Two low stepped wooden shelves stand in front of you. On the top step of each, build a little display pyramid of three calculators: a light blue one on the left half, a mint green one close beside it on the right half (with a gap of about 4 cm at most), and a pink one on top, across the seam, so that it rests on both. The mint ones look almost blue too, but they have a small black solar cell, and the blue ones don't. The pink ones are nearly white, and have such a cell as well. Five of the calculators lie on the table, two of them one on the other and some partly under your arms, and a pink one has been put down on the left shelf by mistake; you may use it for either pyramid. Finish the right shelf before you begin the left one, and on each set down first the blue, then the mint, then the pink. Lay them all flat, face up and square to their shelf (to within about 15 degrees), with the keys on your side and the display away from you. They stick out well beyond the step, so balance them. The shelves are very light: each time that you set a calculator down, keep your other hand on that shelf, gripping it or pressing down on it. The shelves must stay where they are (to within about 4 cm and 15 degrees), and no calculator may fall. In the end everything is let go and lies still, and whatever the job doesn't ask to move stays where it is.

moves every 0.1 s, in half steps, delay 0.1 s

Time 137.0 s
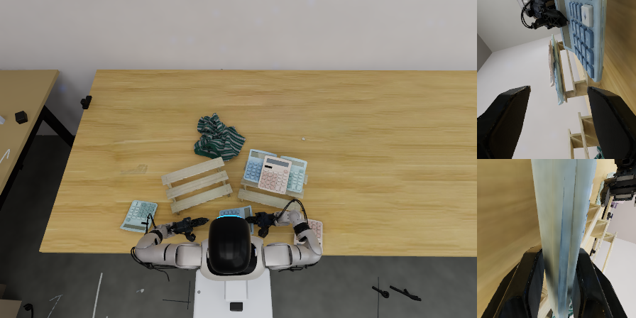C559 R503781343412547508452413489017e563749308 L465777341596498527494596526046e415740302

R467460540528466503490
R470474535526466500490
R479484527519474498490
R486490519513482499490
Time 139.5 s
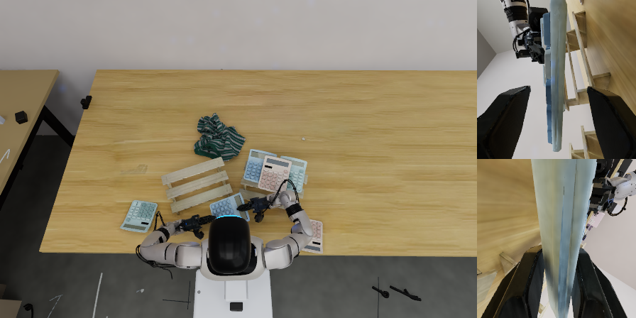C559 R496773352410544496461417461017e558746321 L474777344597496525498596527046e418744305

L519496505
L515496504
L510496502
L505496502
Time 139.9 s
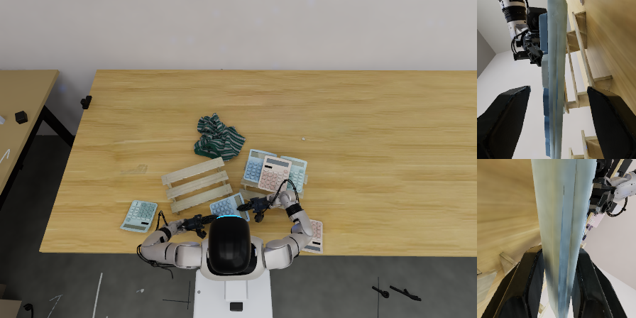C559 R496773352410544496461417461017e558746321 L476777344597496524497596527046e419745305

L504496500
L503496501
L503496501
hold
hold
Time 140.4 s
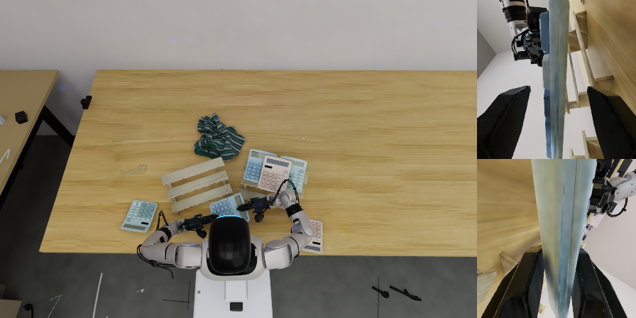C559 R496773352410544496461417461017e558746321 L477777344597495524498596528046e419745305

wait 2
L500500500500500500460
L500500500500500500460
L500500500500500500467
L500502500498500501486
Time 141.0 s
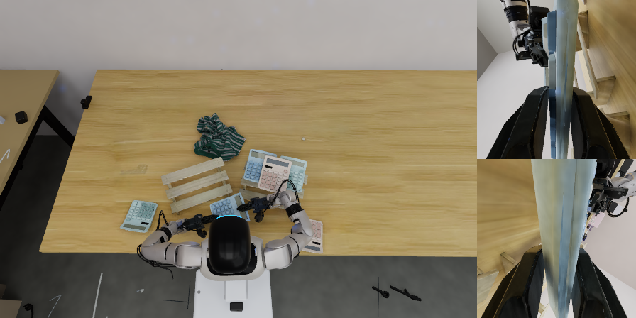C559 R496773352411545496460417461017e558746321 L477777344597495524498596528015e419745305

L500502500499500503486
L500502500500500500486
hold
hold
hold
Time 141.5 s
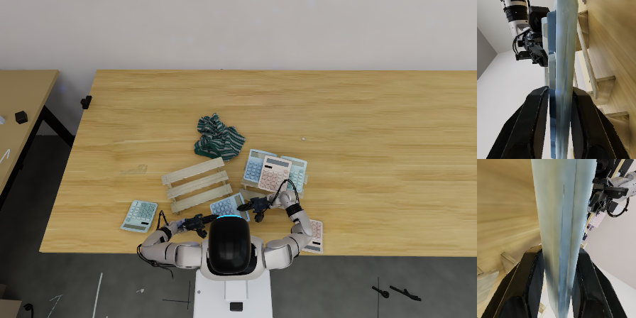C559 R496773352411545496460417461017e558746321 L477777344597495524498596528015e419745305

hold
R499498498499500503529
R499498498499500503529
R500500500500500500524
R503506503500502496506 L501494497
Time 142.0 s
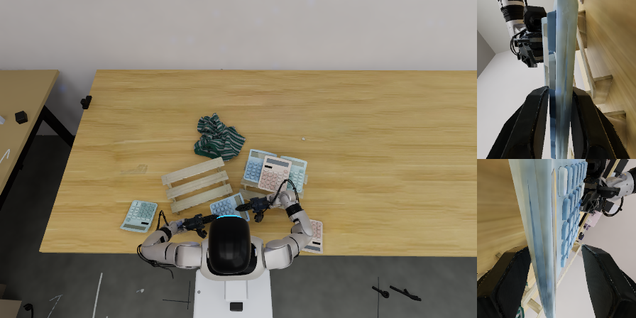C559 R496772351410542495463416461042e558746321 L477777345597496525497596527015e419745305

R503506503 L501496497
R503502501 L501496497
hold
R511498500
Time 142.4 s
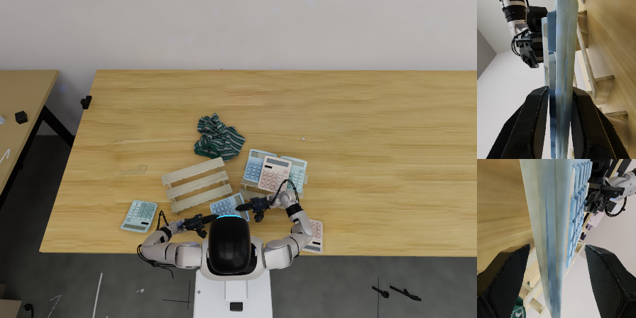C559 R496773352410544495461416462045e558745321 L477777345597495525498596528015e419745305

R518492501
R538484501
R552478504
R559474505 L496498506498496501490
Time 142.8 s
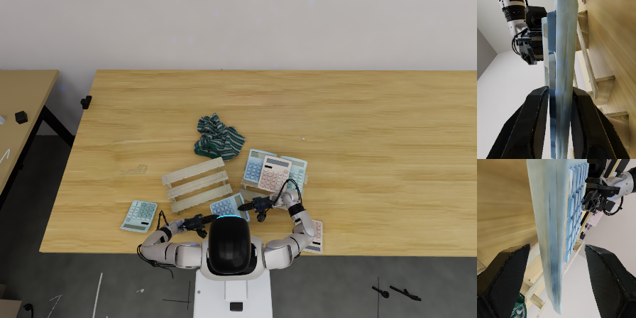C559 R500771352410543495461416462045e560744321 L477777345597495524498596528015e419745305

R555474506 L491496510500492500490
R540484507502502499500 L481490530499478498490
R523492507e516472497 L471482550501464497490
R492502512505506496500e503488503 L462476563502456495490
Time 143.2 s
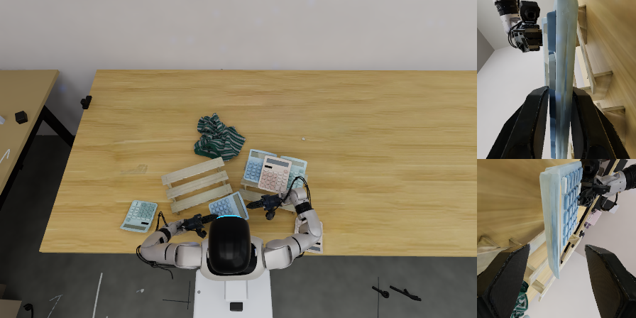C559 R507767352410544496461416461045e564739320 L475777346595495531496596527015e418744304

R472510516507508495500 L458472569502452495490
R452514521508510494500 L456472569502452495490
R448516525510510493500 L455470568502452495490
R447514528510512493500 L455470566502452495490
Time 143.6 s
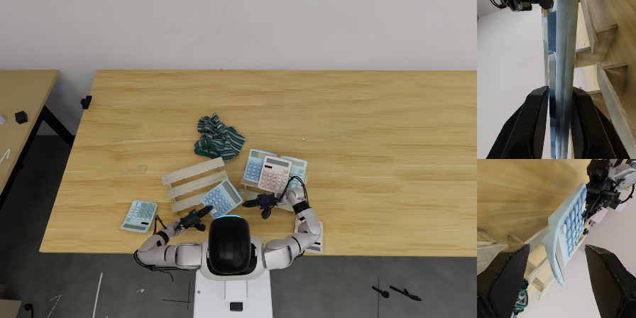C559 R501769356412547502456420459045e562740322 L468773357582494557491597524015e417744300

R448514531510512493500 L453470562502450495490
R449512533511512491500 L451472558501450493490
R450514535510512489500 L451470557501450493490
R452516534508512488500 L452470554501452493490
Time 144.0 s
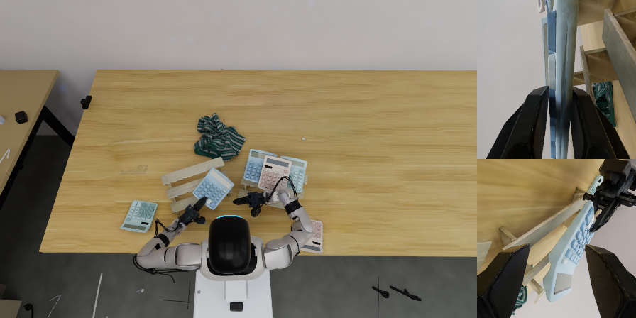C559 R493770360414550509451424457045e557744324 L462770365565492576487597521015e417744297

R452516536508512488500 L452470549499452492490
R456516539508512488500 L449472544499452492490
R459516540505512487500 L450472539499452492490
R465516544504512485500 L450472535499452492490
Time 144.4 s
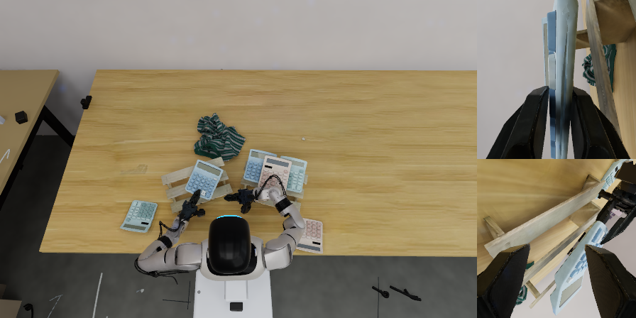C559 R482772367418555518444430457045e549745329 L453767374538492592487598514015e418747295

R468516547504512483500 L448472531498452490490
R475516544504512483500 L448472525498452490490
R480516539502510484500 L446472521498454490490
R490522528501508488500 L447472514495454489490
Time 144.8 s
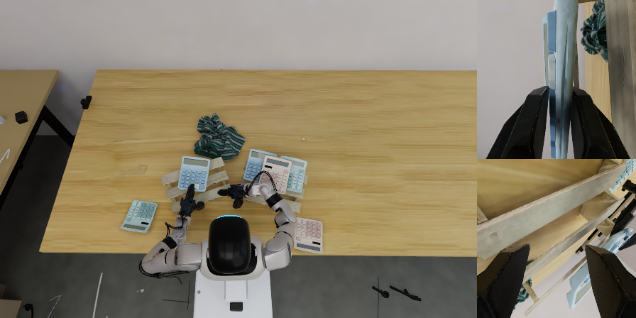C559 R477774374424561523436435460045e542744333 L445764378511494599490599507015e421750294

R495530519501504493500 L448474512496456491490
R500524511 L466474506499470494490
R501526506 L471476504503476497490
R500524504 L477478501503480497490
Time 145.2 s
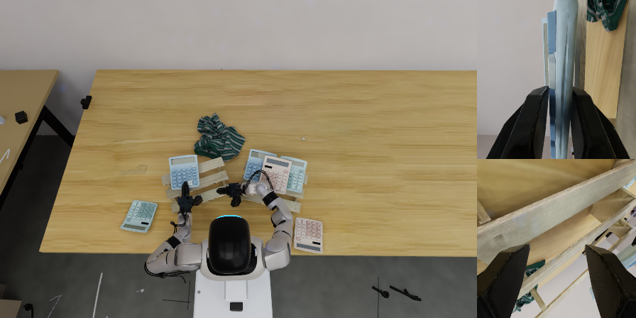C559 R476778376426563524433436461046e539744334 L438763379491499600495600501015e423753295

R497526503 L479478503503482497490
R499528503 L484478503504484498490
R500526500 L486480502502486499490
R502520499 L492482501504492498490
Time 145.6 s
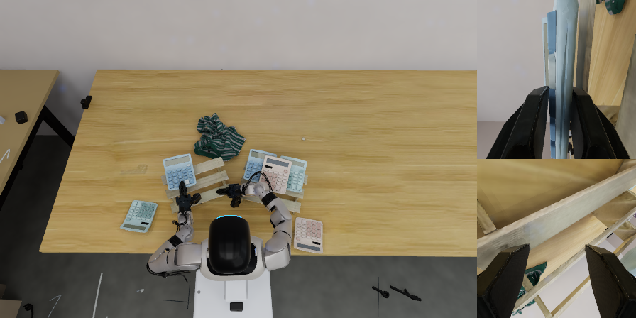C559 R476781376426562525434436461046e539745334 L435761380480500598498600499015e424754296

R502518499 L494484501502494499490
R500520500 L494484501504492498490
R501526497 L489484500502490499490
R505524496499500494500 L496484502504494500490
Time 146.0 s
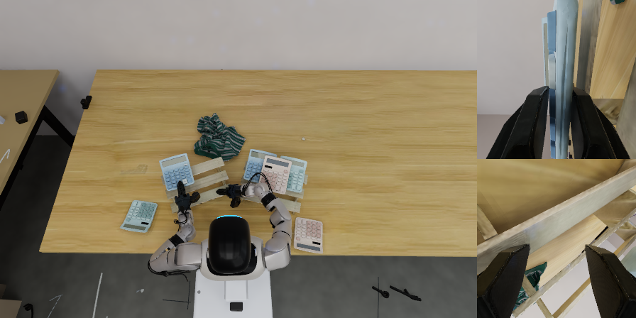C559 R475782377424560526435435460045e538745334 L433761379474502596500600498015e425755297

R506524493499500492500 L501486502
R508522492498500490500 L503486503
R507522490498500490500 L503486503
R507522490499500492500 L503486503
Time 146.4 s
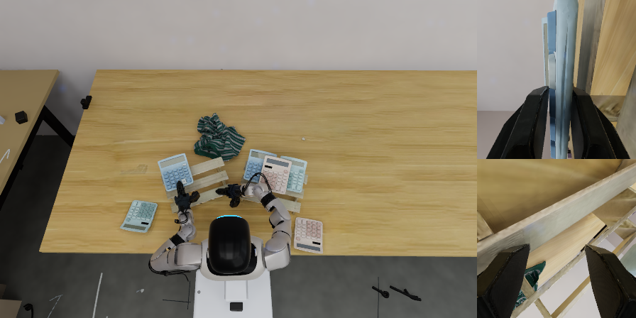C559 R475782377424559526435435460045e538745334 L432760379473502596500600498015e425755297

R508522492497500493500 L503490501
R508520492497498493500 L503492501
R508520492497498493500 L501496502
R508520492497498493500
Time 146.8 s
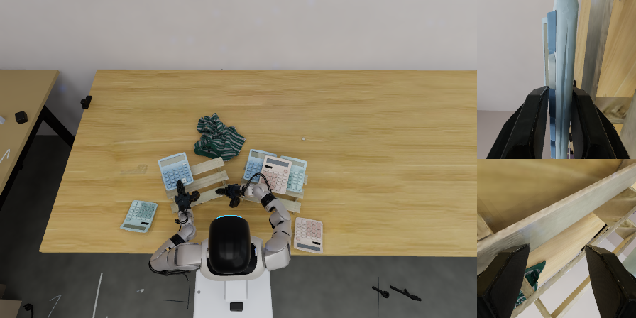C559 R475782377424559526436435460045e538745334 L433759380473500596499600500015e425755298

R508520492497498493500
R508520492497500493500
R508520492498500490500
R508520492498500490500
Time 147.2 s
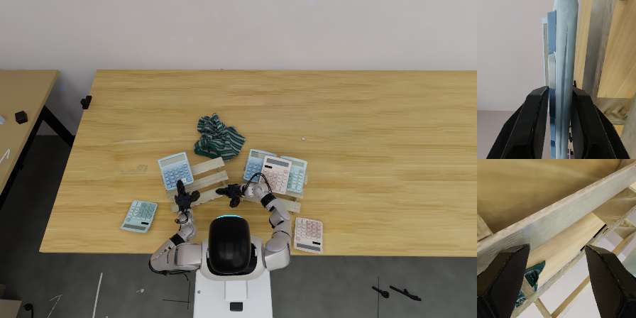C559 R475782377424559526436435460045e538745334 L433759380473500596499600500015e426755298

R508520492497498493500
R509520492497498493500
R509520492497498493500
R508520492499500492500
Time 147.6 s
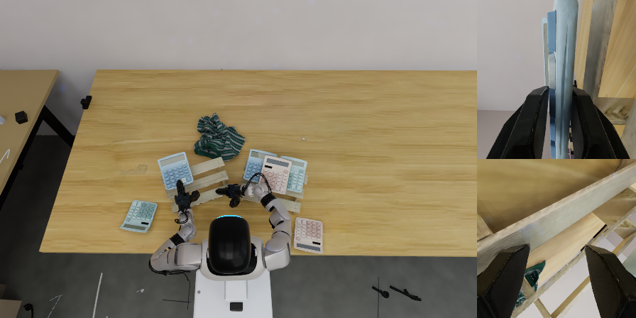C559 R475782377424559526436435460045e538745334 L432759380473500596499600500015e426755298

R508520492499500492500
R508518494497500493500 L500506500
R508518492497500493500 L498512501
R508518494497500493500 L497520499
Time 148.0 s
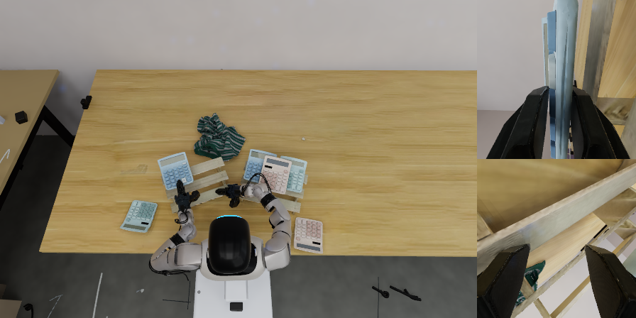C559 R474782377424559527435435459045e538745334 L433759380473500596499600500015e426755297

R508516492498500495500 L496522500
R508518492495500493500 L496522500
R508518494497500493500 L496518502
R508518492495500493500 L497516499
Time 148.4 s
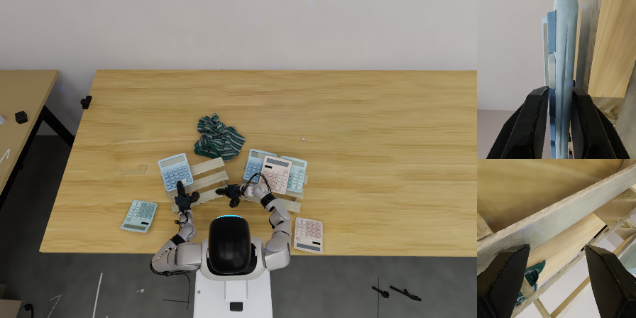C559 R474782377424560527435436459045e538745334 L432762380473500596499600500015e427756297

R508518492496500495500 L497516499
R508518492496500495500 L497518499500502500490
R508518492496498495500 L498514501
R508518492496498495500 L500508500
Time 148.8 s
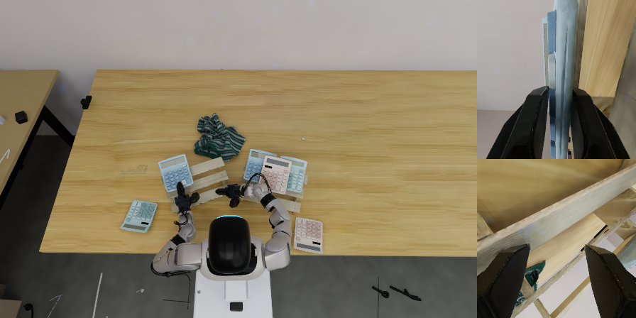C559 R474782377424559527435435459045e538745334 L431765380473499596499600500015e427757296

R508518492497500493500
R508518492497500493500
R508518494497500493500
R508518492497500493500
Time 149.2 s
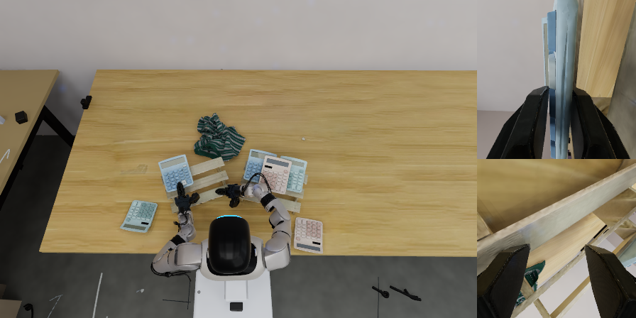C559 R474782377424559527435435459045e538745334 L431765380474499596499600500015e427757296

R508518492497500493500
R508516494497500493500
R508518494496500495500
R508518492496500495500
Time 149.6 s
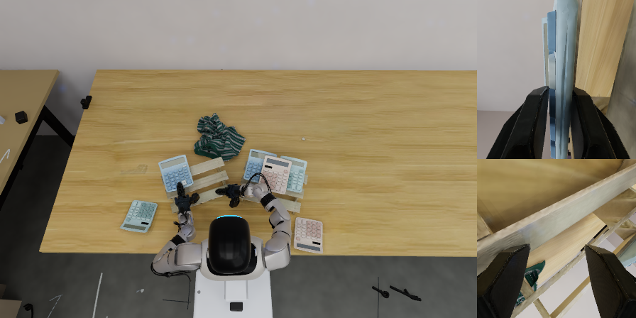C559 R474782377424559527435436459045e538745334 L431765380474500596499600500015e427757296

R508516492498500495500
R508516492497500493500
R508518494497500493500
R509518492495500493500
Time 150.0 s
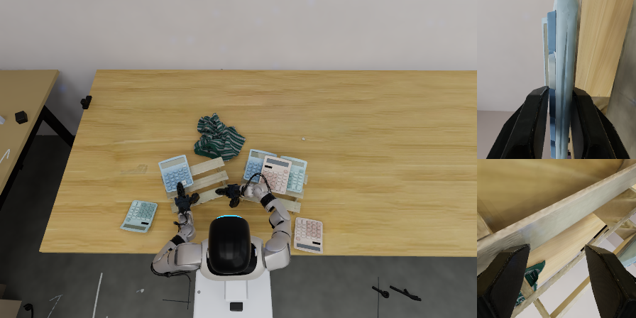C559 R474782377424560527435436459045e538745334 L431765380474500596499600500015e427757296

R509518492495500493500
R508518492496500495500 L500500500502500499532
R509520492495500493500 L500500500500500500532
R509518492495500493500 L500502500500500500525
R508518492495498493500 L497506499497498499507
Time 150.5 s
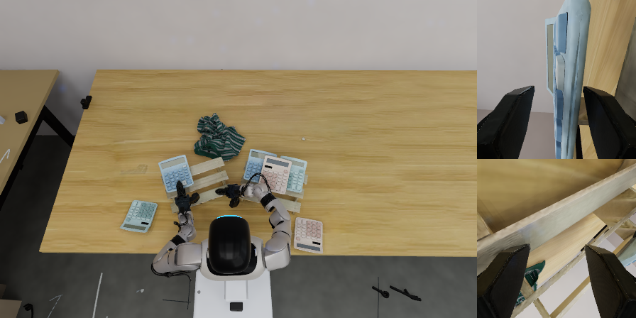C559 R474782377424560527435436459045e538745334 L432765380474498596499600502045e427757296

R508518492495498493500 L497504499
R509518492497500493500 L497504499
R508516492498500495500
R508516494498500495500 L504502485
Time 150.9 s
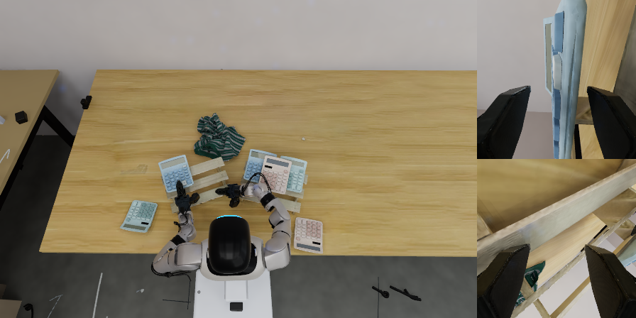C559 R474782377424560526435436459045e538745334 L432765380474499596500600501046e427757295

R509518492496500495500 L509502470
R509518492496500495500 L517498444
R510518493496500495500 L522494431
R509518492496500495500 L519490444
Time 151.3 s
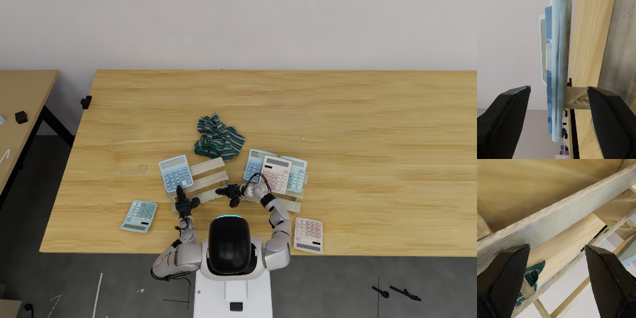C559 R474782377424560527435436459045e538745334 L433767371472501596500600499046e427756290

R509502492496500495500 L497494458501504502500
R508484494497500493500 L475502463496504502500
R509464492496498495500 L452512460490506498500
R507442495 L442514462491506495500
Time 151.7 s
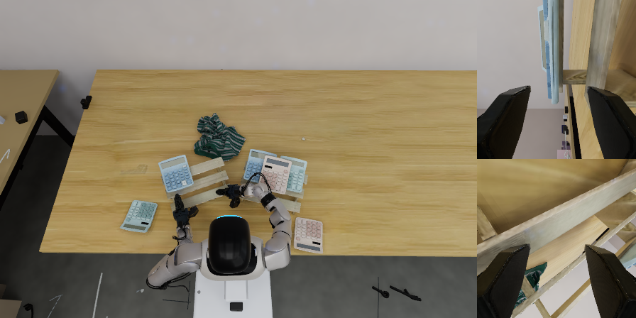C559 R476782376427563525432438460045e538745334 L430768364473503596498600496046e425753283

R500432500 L445510469491504495500
R501446493501492513500 L443510470491504495500
R513472485501486517500 L438514464488504497500
R519486483501486517500 L442512467488504499500
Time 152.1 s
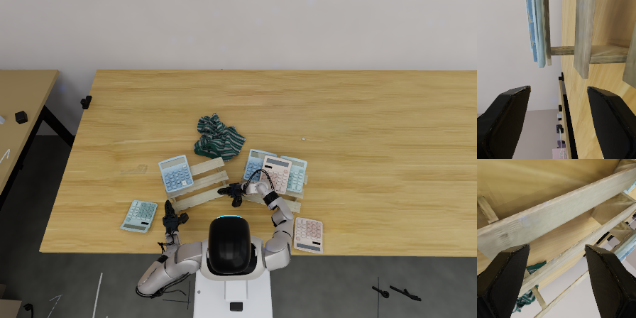C559 R479776374425563521435436460045e542743334 L418772356476512596499599487046e420743275

R524492474501484517500 L441510465488504499500
R527492462497480519500 L437510462487504499500
R528490464497482519500 L442512462487504499500
R525480458495480519500 L442510462487502499500
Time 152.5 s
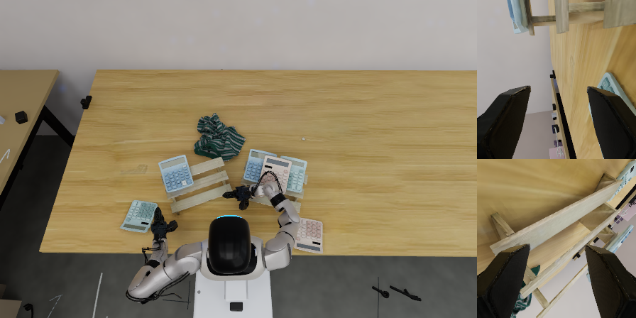C559 R485777368419557512444430456045e548743331 L409775349479521595498598478046e418733271

R527472453494480522500 L438510457485504500500
R525472456495482519500 L440510458484502503500
R525464452493482518500 L440508458486504502500
R525454448491482519500 L436510454484502503500
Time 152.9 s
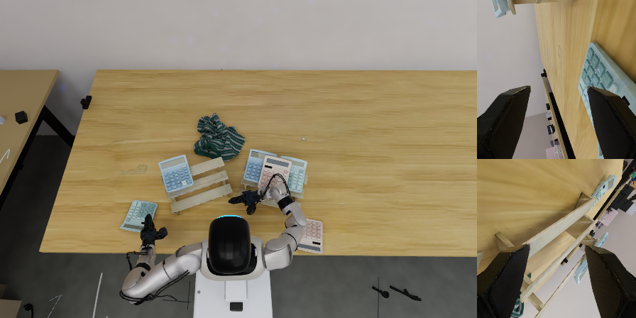C559 R490774360413549501456423454045e554742328 L400777343482530594497595469046e416726271

R526454454490486517500 L441510454484502503500
R515448459491488519500 L447508458486502502500
R512450467495490518500 L454506464486502502500
R513454470494492516500 L456506465486500504500
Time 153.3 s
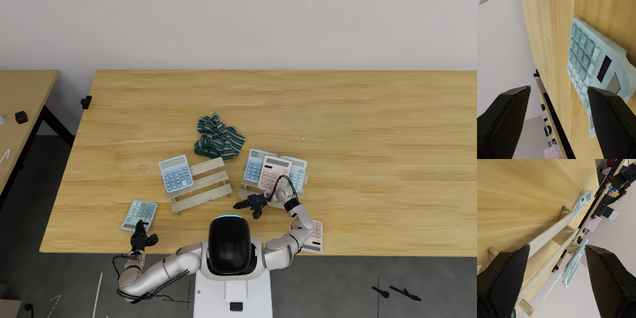C559 R494769352410544491464417457045e558741325 L392779336485539591494592460046e415723272

R509458476496492515500 L462504468490500502500
R507462482497494512500 L468504472492498501500
R503470488498496510500 L475506478492500501500
R503474492500498509500 L480506480492500501500
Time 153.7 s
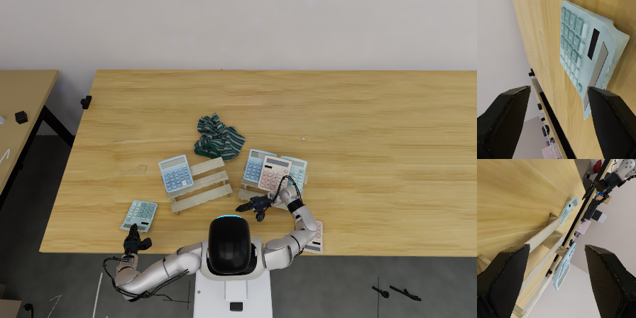C559 R496765348409540486469415458045e561739323 L387779332485542589493590456046e415722273

R503474492500498509500 L480504480493498503500
R506474493500500509500 L480504480493498503500
R505472491500498509500 L480504480493498503500
R503472492500498509500 L479504481493500503500
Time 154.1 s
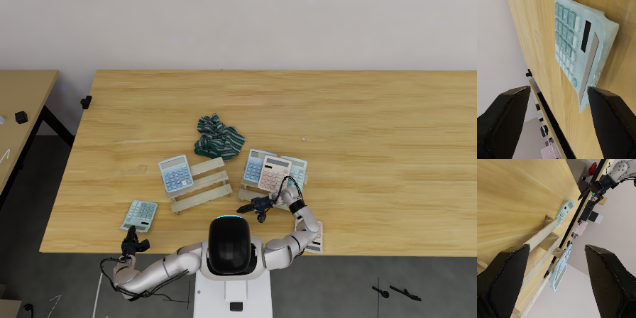C559 R497764346409538484471413459045e562739323 L386780331485544588492589454046e415722274

R501476497500500509500 L484504483495498502500
R500480500501500506500 L487502486
R500484504501502506500 L491502489
R500486504 L492502491
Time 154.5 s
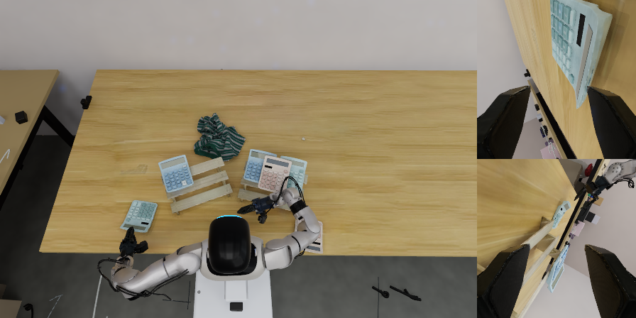C559 R497763345409536482473412460045e562738322 L385780330485546588492588453046e414722274

R499486507502502505500 L492500492
R499486507502502505500 L492500492
R498488505 L492500492
R500490504 L494498496
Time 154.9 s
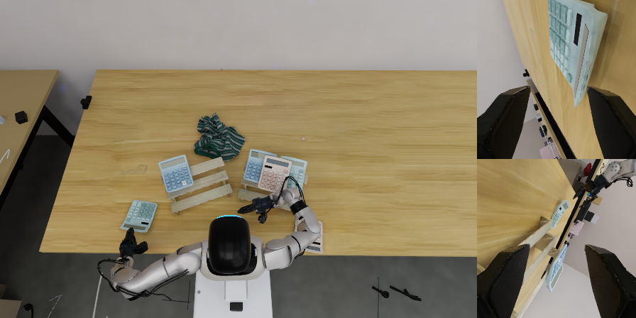C559 R497762345408535483474412460045e562738322 L384780329485546587491587452046e415722274

R499494503 L495498498
hold
hold
hold
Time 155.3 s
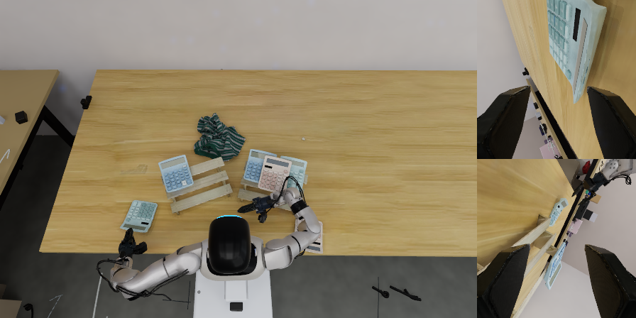C559 R497761345408534483475412460046e563738322 L384780328484547587491587452046e414722274

hold
L500508504
L500516509
L497538514
L497558512494502501500
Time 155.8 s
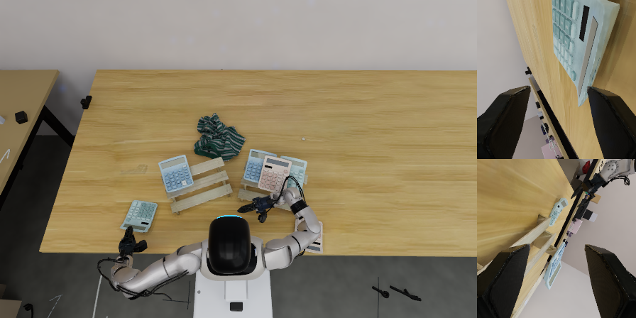C559 R497761345408534483475412460046e563738322 L383781331484544588492588454046e414724275

L498548505494502501500
L498544501491502500500
L498538505491502500500
L500530509
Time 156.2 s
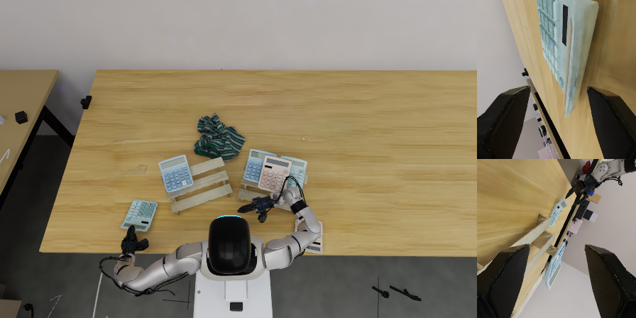C559 R497761345408534483475412460046e563738322 L382788335484544588492589454046e415732278

L499524507494502501500
L500518511
L501516517
L499514513
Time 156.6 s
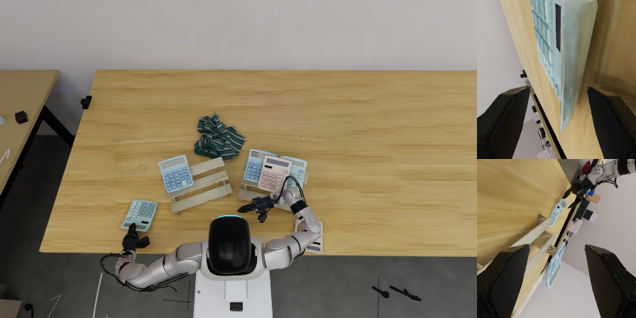C559 R497761345408534483475412460046e563738322 L382790337484545588491588453046e415735280

L500512509
L501510508
L502510510
L502510514
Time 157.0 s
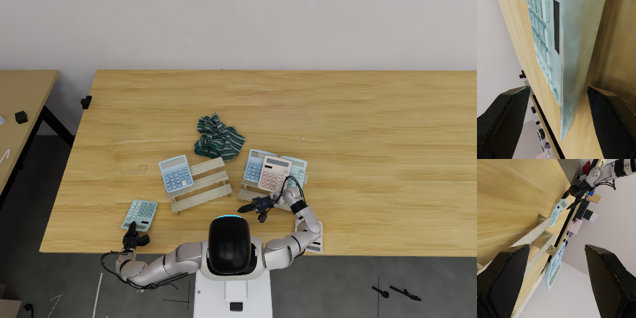C559 R497761345408534483475412460046e563738322 L381791339484546588491588453046e415737282

L502508510
L502508504
L504508498
L504506498
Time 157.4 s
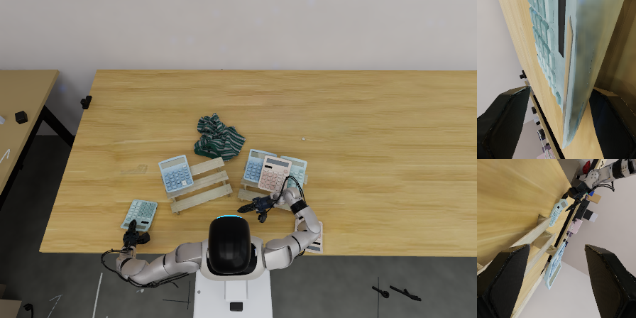C559 R497761345408534483475412460046e563738322 L381792341484545588491588453046e415738284

L505506498
L506506499
L504506500
L504506498
